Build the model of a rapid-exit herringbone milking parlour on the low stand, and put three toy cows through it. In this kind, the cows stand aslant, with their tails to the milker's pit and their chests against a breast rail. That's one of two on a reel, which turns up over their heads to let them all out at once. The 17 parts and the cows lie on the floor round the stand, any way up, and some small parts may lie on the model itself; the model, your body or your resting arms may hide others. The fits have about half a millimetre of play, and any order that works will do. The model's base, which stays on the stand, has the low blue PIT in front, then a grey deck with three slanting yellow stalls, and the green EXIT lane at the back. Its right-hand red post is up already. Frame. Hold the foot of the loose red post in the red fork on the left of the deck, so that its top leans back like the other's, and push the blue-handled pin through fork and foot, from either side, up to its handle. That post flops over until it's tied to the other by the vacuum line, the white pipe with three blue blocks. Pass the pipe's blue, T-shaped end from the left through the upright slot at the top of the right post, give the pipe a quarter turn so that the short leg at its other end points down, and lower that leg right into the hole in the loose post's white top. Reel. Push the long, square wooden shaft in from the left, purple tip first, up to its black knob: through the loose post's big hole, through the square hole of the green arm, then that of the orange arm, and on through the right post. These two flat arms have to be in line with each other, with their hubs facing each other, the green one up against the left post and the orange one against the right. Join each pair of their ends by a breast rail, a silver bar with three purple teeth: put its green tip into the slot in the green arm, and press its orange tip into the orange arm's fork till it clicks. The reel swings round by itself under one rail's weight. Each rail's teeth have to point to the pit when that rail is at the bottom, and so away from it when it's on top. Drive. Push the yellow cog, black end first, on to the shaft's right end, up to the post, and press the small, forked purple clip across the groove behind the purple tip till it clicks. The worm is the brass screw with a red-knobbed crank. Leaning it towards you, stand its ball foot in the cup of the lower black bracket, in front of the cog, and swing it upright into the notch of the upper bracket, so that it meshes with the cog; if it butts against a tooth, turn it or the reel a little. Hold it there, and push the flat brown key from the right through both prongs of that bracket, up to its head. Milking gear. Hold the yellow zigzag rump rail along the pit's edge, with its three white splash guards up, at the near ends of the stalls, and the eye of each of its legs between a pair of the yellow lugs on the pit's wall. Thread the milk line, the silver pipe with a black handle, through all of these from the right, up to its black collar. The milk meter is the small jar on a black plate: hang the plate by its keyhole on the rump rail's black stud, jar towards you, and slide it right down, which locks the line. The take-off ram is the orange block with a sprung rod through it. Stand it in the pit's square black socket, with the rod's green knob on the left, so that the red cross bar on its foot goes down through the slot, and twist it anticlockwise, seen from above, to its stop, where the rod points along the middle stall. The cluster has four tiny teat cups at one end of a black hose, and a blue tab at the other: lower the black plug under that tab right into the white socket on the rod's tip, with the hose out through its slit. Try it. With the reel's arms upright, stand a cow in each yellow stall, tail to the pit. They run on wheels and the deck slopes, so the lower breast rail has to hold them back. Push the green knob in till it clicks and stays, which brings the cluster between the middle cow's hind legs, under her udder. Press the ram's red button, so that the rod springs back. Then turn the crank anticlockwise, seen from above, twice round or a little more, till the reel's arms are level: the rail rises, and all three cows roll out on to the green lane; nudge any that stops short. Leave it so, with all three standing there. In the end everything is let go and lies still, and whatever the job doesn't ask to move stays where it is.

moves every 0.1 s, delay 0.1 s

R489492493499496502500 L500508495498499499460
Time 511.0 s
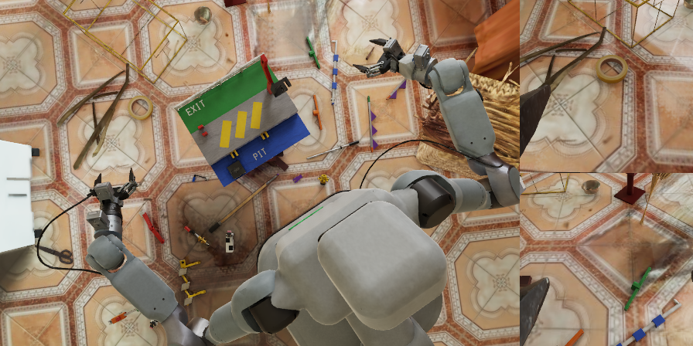C587 R581784369432556547558502581102e664742250 L377782271485555582598499519102e451752145

R478484485499493505500 L501517490496498499460
R482486488500494504500 L501516491496498499468
R483485488500494504500e507487506 L502517489496498498487e499490489
R479482483499492505500e509484508 L501522486495497498500e498487487
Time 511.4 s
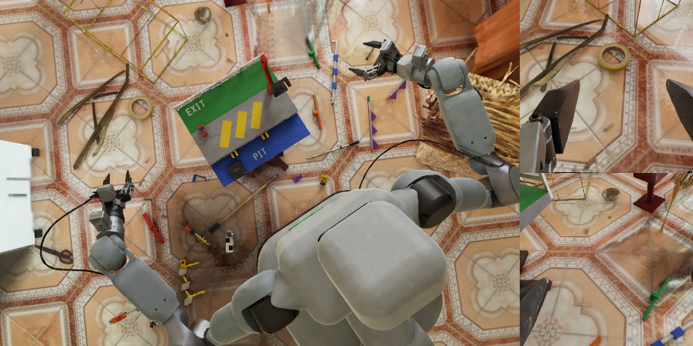C587 R575779365425553541551506586102e665741251 L377787268484559579598498522063e452751143

R484488486499493502500 L501521487495498499500
R485489484499493503500 L503522486495498498500
R482486480499492504500 L501526482494497497500
R482484476498491504500e506487504 L500530479493496497500e498487489
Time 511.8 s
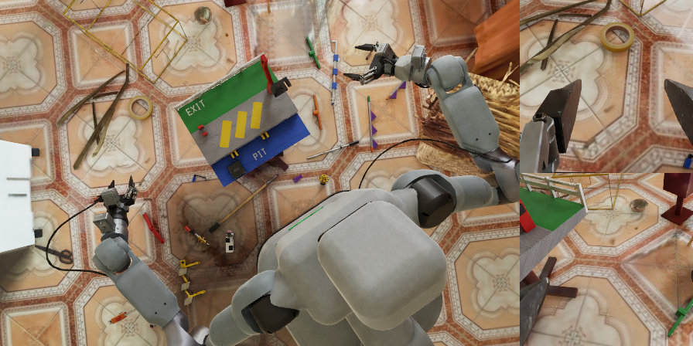C587 R567774358419549531541510591102e667736254 L378796263482565574597497525061e452748140

R483483475498491504500e508484505 L500531479493496497500e496484488
R484483476498490502500 L501527480494498498500
R482480477497490502500 L501523483495498498500
R481477480498490503500 L499520484496498498500e495487493
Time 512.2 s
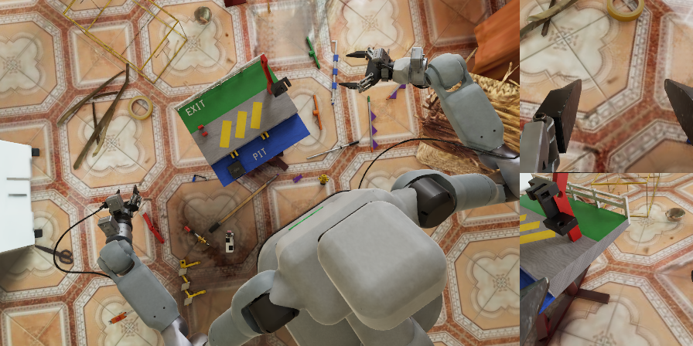C587 R560767348413546518528516595102e669732257 L378806255482571568595496530061e451744136

R479477481498490503500 L500521483496498497500e493484493
R478478481498490503500e504482521 L499524479494498498500
R482483484499491502500e504481519 L500520484496498498500
R484493481500491502500 L499522483495497498500
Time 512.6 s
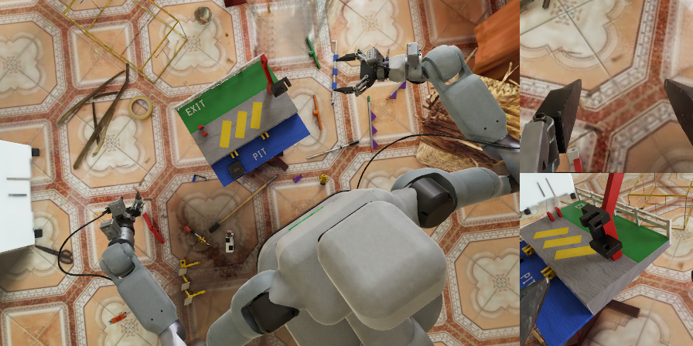C587 R552758340409542504513520597102e670727263 L378814249482575563594495533061e450740134

R482497476500490504500 L498527480494497497500e491485497
R483501475500490504500 L500531478493497497500e488482498
R486503478501491504500 L497531475492496498500
R493502487500495502500 L500531478493496497500
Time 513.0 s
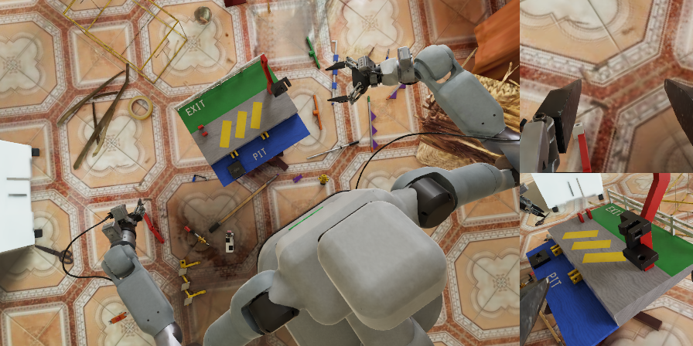C587 R545757331408537491499519598102e670724268 L377824241482581556592494538061e447736134

R498501496 L499530480493496497500e492494504
L498530480493496497500e490492505
L498529478492496498500
L499529479493495498500
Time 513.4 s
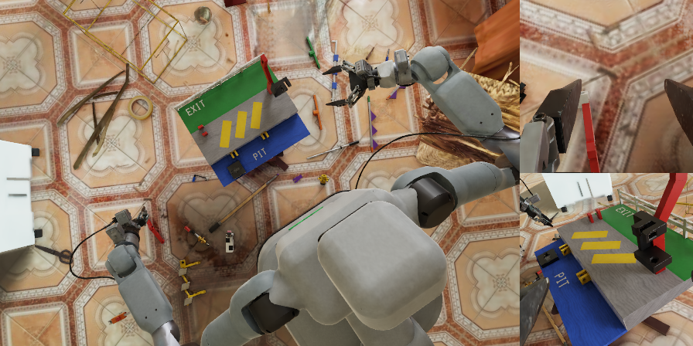C587 R544757329408537489496519598102e670724268 L377836233483587546590495544061e445735135

L500529481494495498500e495500506
L500530479493495498500e492497507
L499527478493496498500
L499517487496498499500
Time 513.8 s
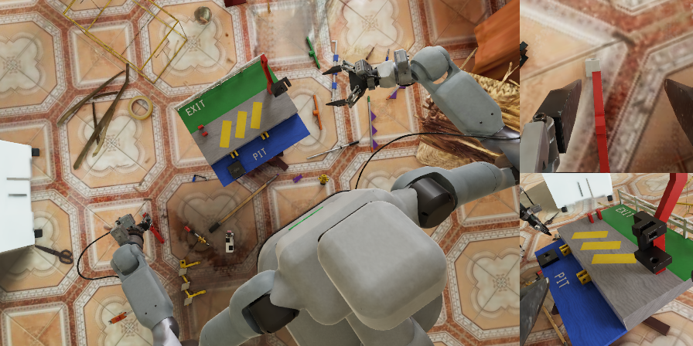C587 R544757329408537489496520598102e670724269 L377848225482591537586496550061e444736137

L500515489497498499500
L500515489497497499500e493496505
L501516488496497499500e491493505
L498512489496499500500
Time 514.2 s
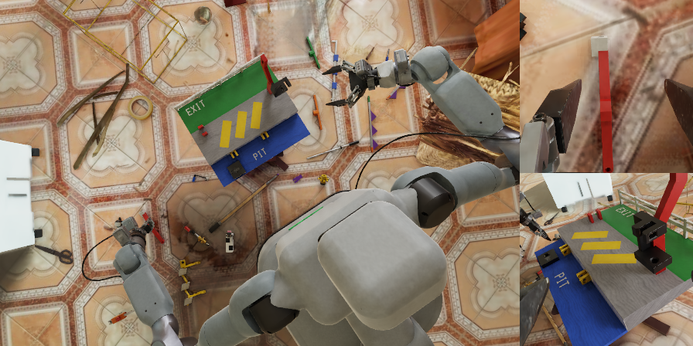C587 R544757329408537489496520598102e670724269 L377855220483593532584497554061e443737139

L499509492498499499500
L500508493498498499500
L501508494e493494504
L501507496e491492504
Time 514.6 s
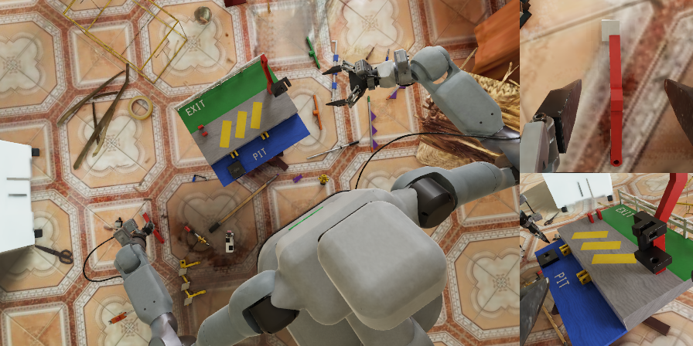C587 R544757329408537489496520598102e670724269 L377858217483594529583498556061e442736140

L498506492497500500500
L499506494
L499504497499499500500
L500503498e496495502
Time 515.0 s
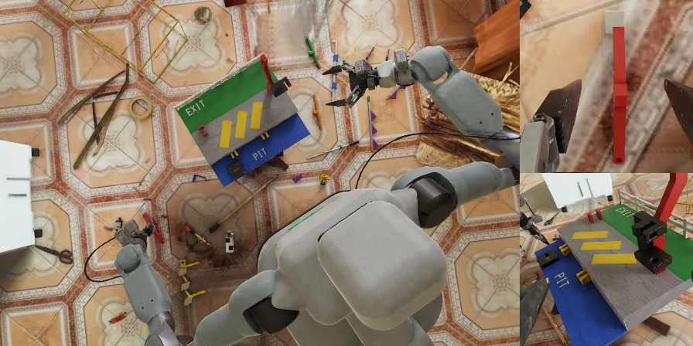C587 R544757329408537489496520598102e670724269 L377860215483595527583499556061e440735142

Le495495502
L498500498
L498500499
hold
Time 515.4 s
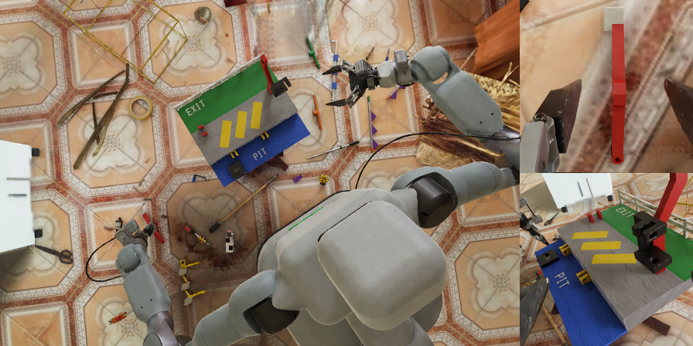C587 R544757329408537489496520598102e670724269 L377861215483595526582499557061e439734142

hold
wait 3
R508506506500502498500
R516512511500504496500
R523517515499505495500
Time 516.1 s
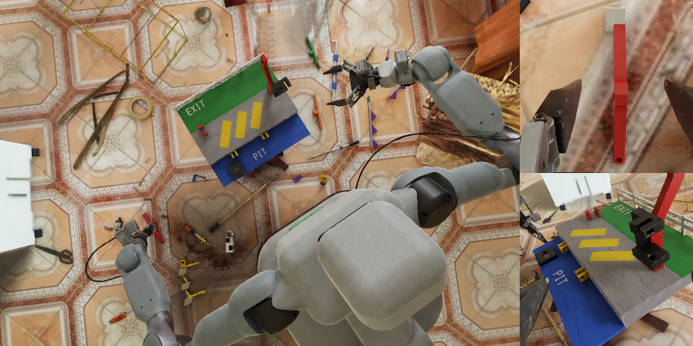C587 R546759330408538490497519598102e670724268 L377861215483595526582499557061e439734142

R525518516499506495500
R526519518499506494500
R526519517499506494500
R527519517499506494500
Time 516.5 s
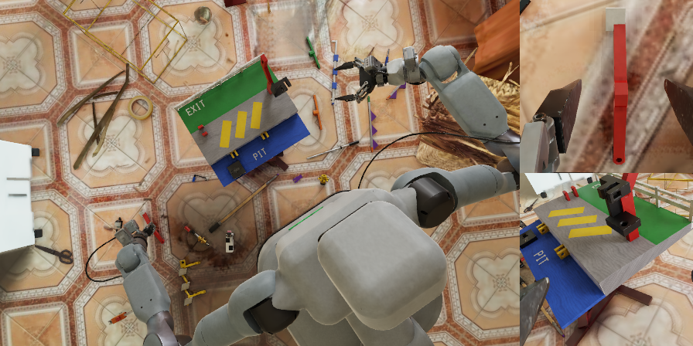C587 R555766336411545496506521598102e671723265 L377861215483595526582499557061e439734142

R527520517499506494500
R527519517499506494500
R527519517499506494500
R527519517499506494500
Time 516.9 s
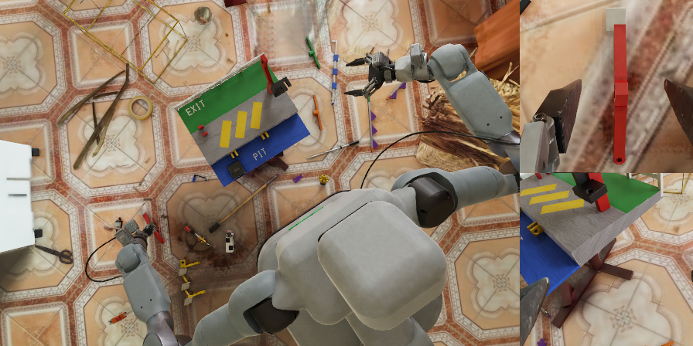C587 R565773342415553502516521597102e672722263 L377861215483595526582499557061e439734142

R527520517499506494500
R527519518499506494500
R527519518499506493500e502490504
R527519518499506493500e502490504
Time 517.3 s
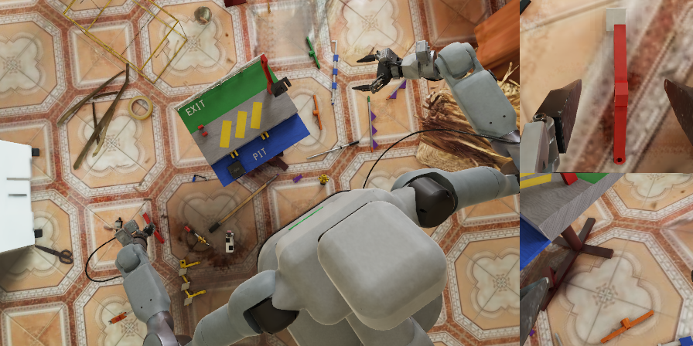C587 R575781349420560508525521595102e672721263 L377861215483595526582499557061e439734142

R527519516499506494500
R527520517499506494500
R527521516499505494500
R527521516499505494500
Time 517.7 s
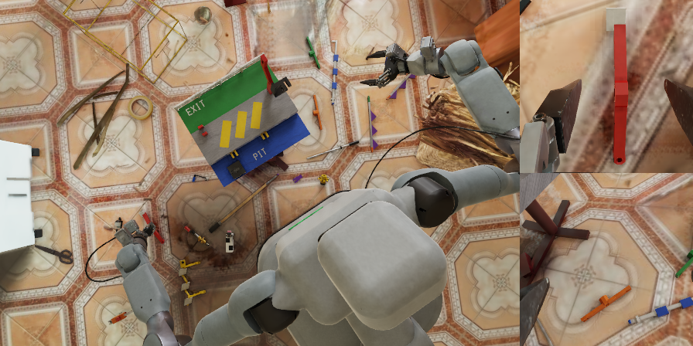C587 R585788356427567513534519592102e673719265 L377861215483595526582499557061e439734142

R527520516499506493500
R527520516499506493500
R526519516499506494500e500490510
R527520516499506494500e500489511
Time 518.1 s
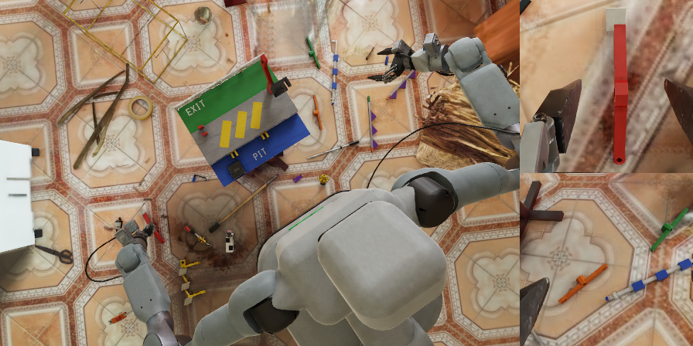C587 R596796362434573518543517589102e672717268 L377861215483595526582499557061e439734142

R528521515499505494500
R528521515499505494500
R527519516499506494500
R526518516499506494500
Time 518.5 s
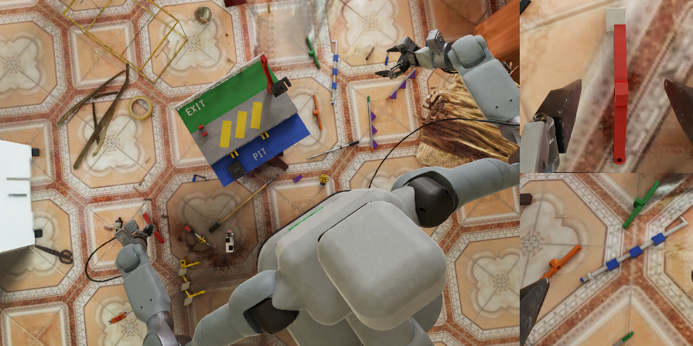C587 R606804369442579521551514585102e672713272 L377861215483595526582499557061e439734142

R527519516499506493500
R527519516499505493500
R527519516499505494500
R528520516499506494500
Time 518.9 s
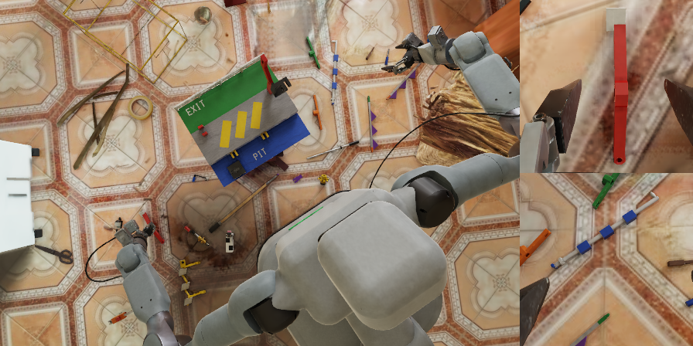C587 R615811374450583524557511581102e671711277 L377861215483595526582499557061e439734142

R528520516499506494500
R527519516499505494500e492486523
R528519516499505493500e491488523
R530519516499505493500
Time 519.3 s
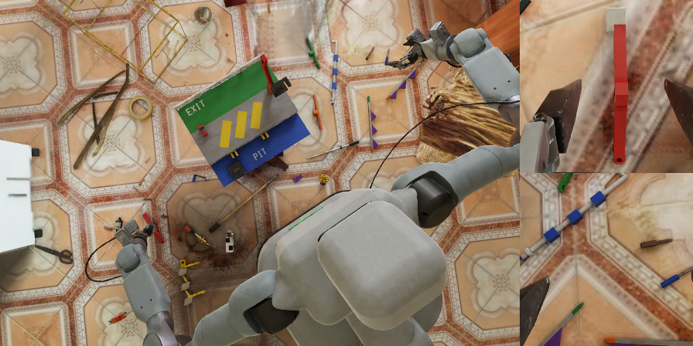C587 R626819382460588526565507576102e667708285 L377861215483595526582499557061e439734142

R528519516499506494500
R527519517500506494500
R523517515500506495500
R514510510499504497500
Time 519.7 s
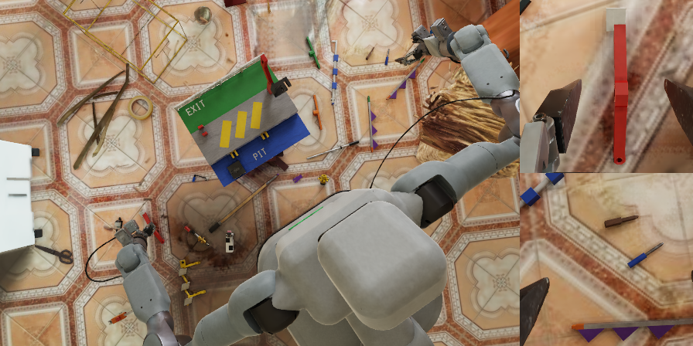C587 R637827388471592528571501570102e664714289 L377861215483595526582499557061e439734142

R512508509499503498500
R513510510500503497500
R513511508500503497500
R510508506500503498500
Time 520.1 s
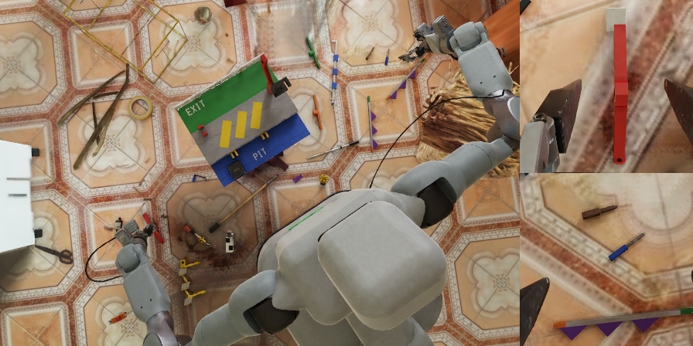C587 R643831392477593528574498567102e662720291 L377861215483595526582499557061e439734142

R509506505
R508506504500502499500
R507506504500502499500
R506505503499501498500e496501506
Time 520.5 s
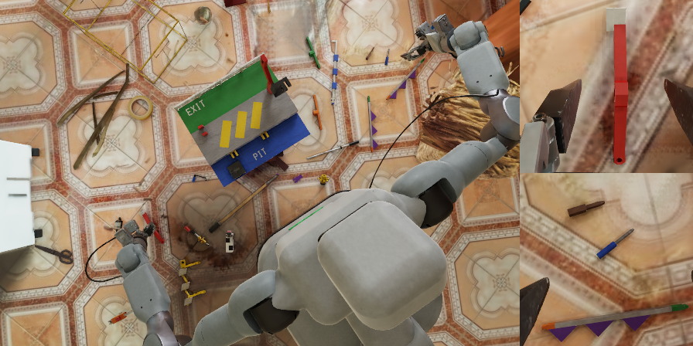C587 R646833394479593529576496565102e660723292 L377861215483595526582499557061e439734142

R505505502e496500506
R507504503500501498500
R506504502
R501503500
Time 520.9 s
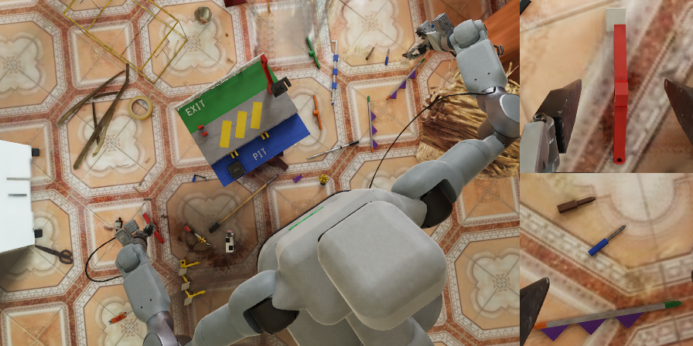C587 R648835395482594529576495564102e658724294 L377861215483595526582499557061e439734142

hold
hold
hold
R498508499501506501460
R496515499502511502460
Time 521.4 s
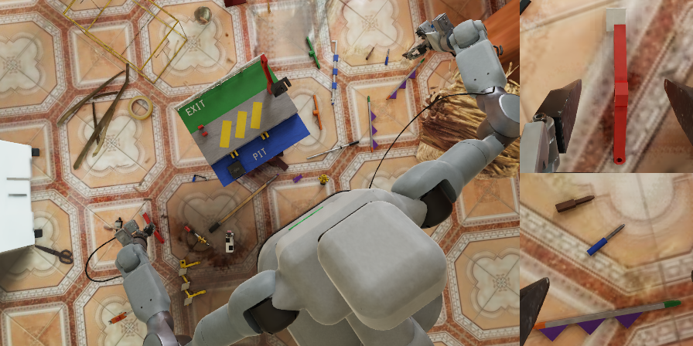C587 R648835396483594530578495562097e658725293 L377861215483595526582499557061e439734142

R493521494503513502467
R493522495503515502486
R492523494503516502500
R491522495503516502500
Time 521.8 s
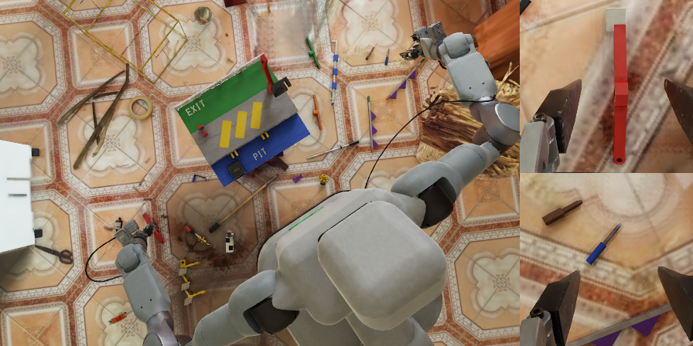C587 R647844395488592537590494544060e659730289 L377861215483595526582499557061e439734142

R491521495502516501500e497515491
R492520497503516501500e495515493
R492520497503515501500
R490521496503516503500
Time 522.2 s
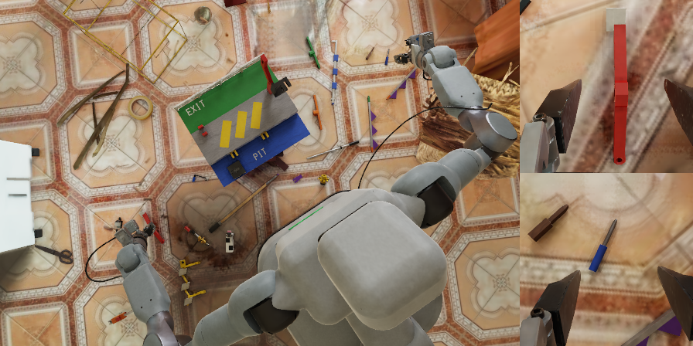C587 R644852394497590543598494521059e656739284 L377861215483595526582499557061e439734142

R492520498503517503500
R493520499503517503500e487519496
R495511501502509503500e495505503
R499510499500506501500
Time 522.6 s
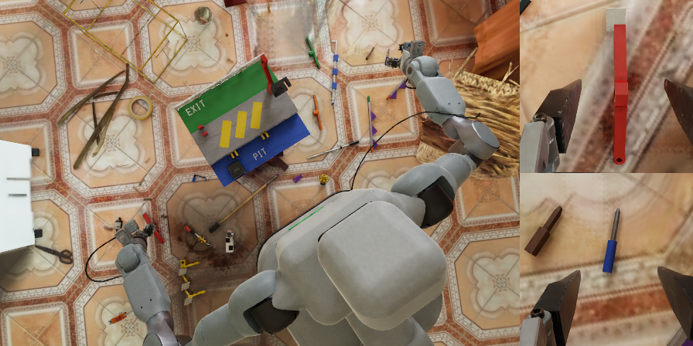C587 R640861392503588546600498498059e651748281 L377861215483595526582499557061e439734142

R500512500501509501500
R495513499501510502500
R498509499501508501500
R499506502501506501500e497501505
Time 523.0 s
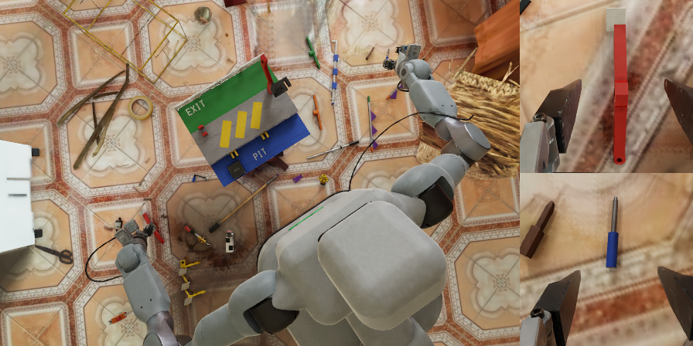C587 R640866392507588546599499486059e648752281 L377861215483595526582499557061e439734142

R499507501501505501500e498499506
R502506500500504499500
R500507498500505500500
R498508499500505501500
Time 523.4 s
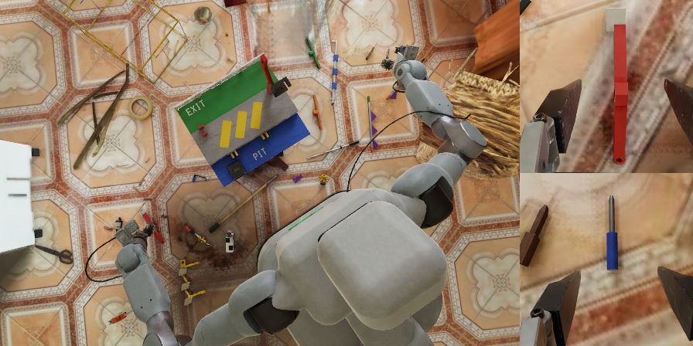C587 R639868392510588546598500479059e646753282 L377861215483595526582499557061e439734142

R499505500501503501500
R501501502
hold
hold
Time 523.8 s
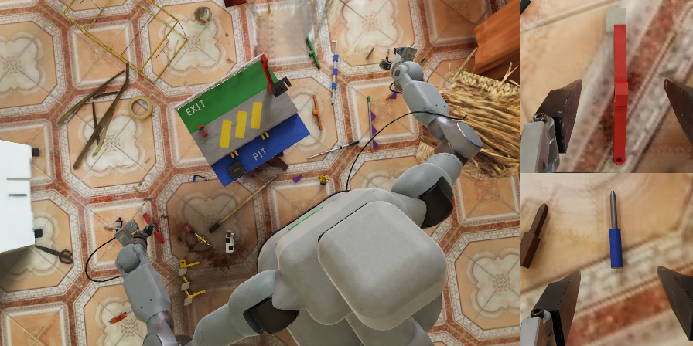C587 R638870392511588547597501476059e644755282 L377861215483595526582499557061e439734142

hold
hold
R502507504499500500485
R502513507499500501485
R501511505499501501490
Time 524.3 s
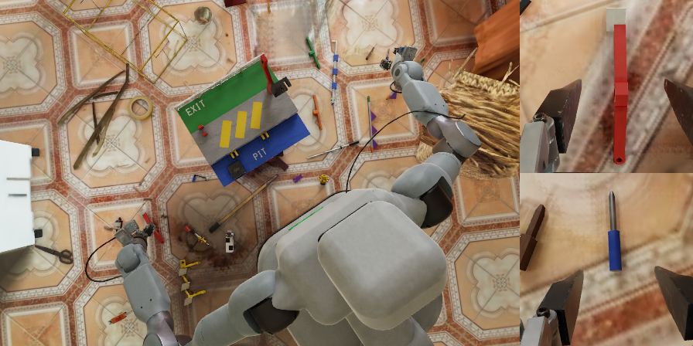C587 R639871393510588547597501476051e643755283 L377861215483595526582499557061e439734142

R503510503
R502509505
R501508504
R502507504
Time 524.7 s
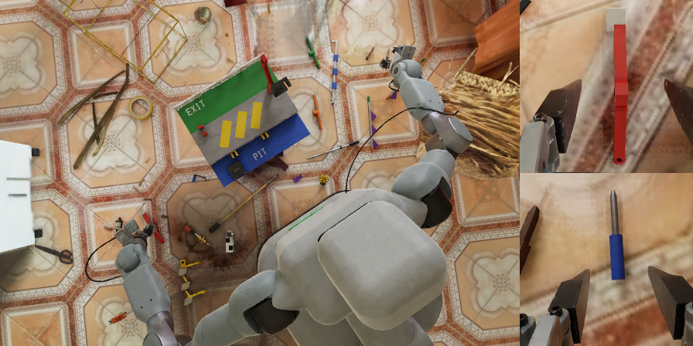C587 R639875395510588546597502476045e638757287 L377861215483595526582499557061e439734142

R501505503
R501505502
R501506503e495498509
R500507503e493498510
